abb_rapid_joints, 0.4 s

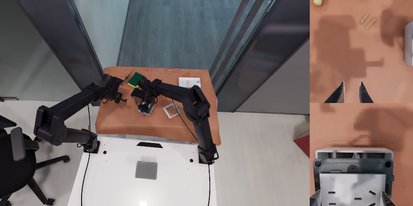R joints 50 119 86 -42 -3 -19, 283 42 61, 7 22 -97, 93 -36 -1, 62. L joints -18 73 44 -33 -1 1, 282 208 122, 40 -13 -91, -34 -94 -1, 15. Camera -177 -40 979, 46 3 -89, 9 -100 1
T_ROB_R: MoveAbsJ [49.9,119.3,85.9,-41.5,-3.5,-19.3], vmax, fine, tool0;
T_ROB_R: g_MoveTo 62.4;
T_ROB_L: MoveAbsJ [-18.3,73.1,43.9,-32.7,-1.1,1.3], vmax, fine, tool0;
T_ROB_L: g_MoveTo 14.7;

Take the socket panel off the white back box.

T_ROB_R: MoveAbsJ [44.2,117.8,90.6,-46.1,-2.2,-12.0], vmax, fine, tool0;
T_ROB_R: g_MoveTo 21.0;
T_ROB_L: g_MoveTo 14.2;
